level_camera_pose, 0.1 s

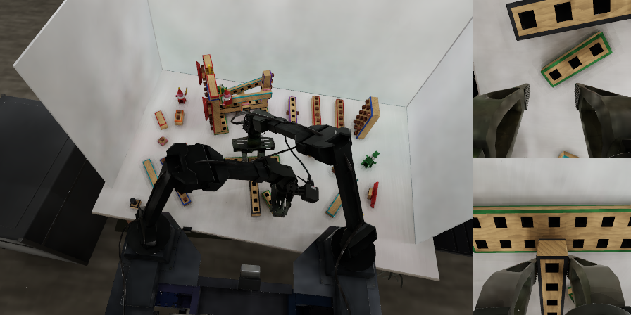R 68 942 521, 1 97 -24, 100 0 4, 31. L 145 922 345, -1 100 -3, 15 3 99, 47. Camera 996, 1 87 50, 100 -1 0
R517736380501597476600500504031 L536730336499600497515503599047

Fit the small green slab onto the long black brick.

R517736380501597476600500504000 L537729337500600498497502600047
